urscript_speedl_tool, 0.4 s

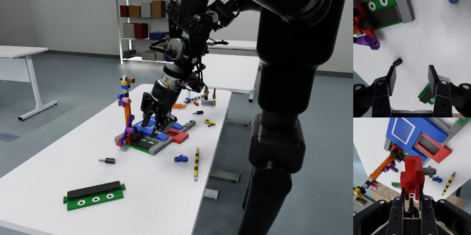R 16 248 937, -42 75 -52, 90 43 -10, 23. L -82 342 695, -39 91 12, 59 34 -73, 49. Camera 470, 0 40 92, 100 0 0

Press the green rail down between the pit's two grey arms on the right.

speedl(in_tool([0.000, 0.000, 0.000, 0.00, 0.00, 0.00]), a=5) # right
rq_move(255) # right
speedl(in_tool([-0.085, 0.057, 0.063, -0.12, -0.32, 0.36]), a=5) # left
rq_move(113) # left
